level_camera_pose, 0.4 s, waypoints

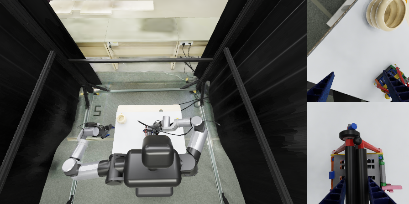R -8 1260 261, -49 87 -1, 0 1 100, 36. L -407 1229 243, 27 93 24, 59 -36 72, 85. Camera 1440, 1 91 42, 100 -1 0
R498815315451587499500501600036 L398807311527593524559464572085

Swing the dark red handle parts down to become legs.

R500803314450587500500500600000
